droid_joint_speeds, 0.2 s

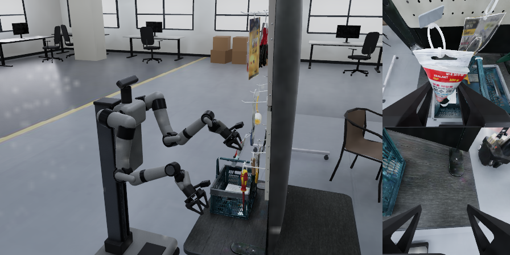R joints 5 16 2 -121 1 66 -2, 584 -277 112, 72 -13 -68, 1 -98 21, 89. L joints -16 -22 -5 -112 -24 82 -4, 669 103 295, 78 3 -63, 1 -100 -3, 45. Torso joints 598. Base. Camera 1003 -1587 1029, -33 88 -34, 94 35 0

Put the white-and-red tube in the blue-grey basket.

[0.00, 0.00, 0.00, 0.00, 0.00, 0.00, 0.00, 0.01, -0.06, -0.06, 0.16, 0.38, 0.02, -0.01, 0.01, 0.57, 0.000, 0.000, 0.000, 0.00]
